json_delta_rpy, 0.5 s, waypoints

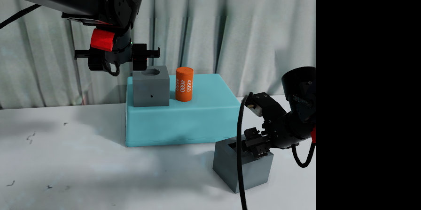R 425 -222 78, 61 21 -77, -33 95 0, 41. L 542 78 227, 72 1 -70, 1 100 3, 44. Camera -83 39 470, 88 -7 -48, -8 -100 0

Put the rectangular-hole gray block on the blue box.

{"right": {"position": {"x": -0.3, "y": -0.6, "z": -1.8}, "rotation": {"roll": -0.2, "pitch": 0.4, "yaw": -0.3}, "grip": 0.00}, "left": {"position": {"x": -69.4, "y": 35.8, "z": 14.3}, "rotation": {"roll": -1.0, "pitch": 0.5, "yaw": 0.2}}}
